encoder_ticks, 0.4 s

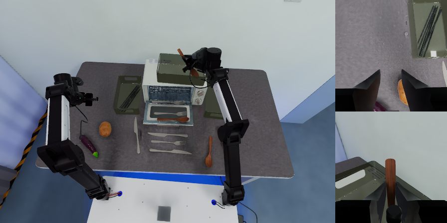R joints 14 140 147 -24 -32 -9, 628 -66 309, 68 69 -24, 71 -70 -2, 14. L joints 20 98 96 -61 10 19, 398 418 205, 47 -1 -88, 0 -100 0, 34. Camera -90 8 939, 52 0 -85, 4 -100 2
2203,3640,3724,1776,1690,1948,14,2278,3167,3143,1357,2158,2259,34

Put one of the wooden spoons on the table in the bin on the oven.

2206,3671,3751,1746,1667,1964,0,2278,3167,3143,1357,2158,2259,35
